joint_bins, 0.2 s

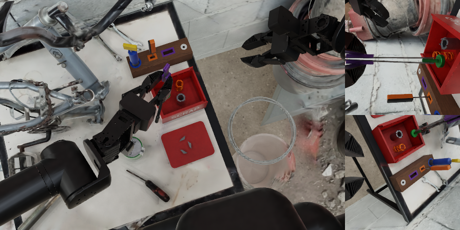R joints 96 -99 -86 -114 -57 32 34, 454 -264 172, 31 57 -77, 88 -48 0, 32. L joints 94 124 69 -127 -105 2 -22, 440 -23 225, 58 -75 -32, 79 61 0, 16. Camera 160 53 1041, 22 -8 -97, -33 -94 0

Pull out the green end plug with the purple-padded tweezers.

128 128 128 128 128 128 128 87 141 133 123 140 116 140 128 5
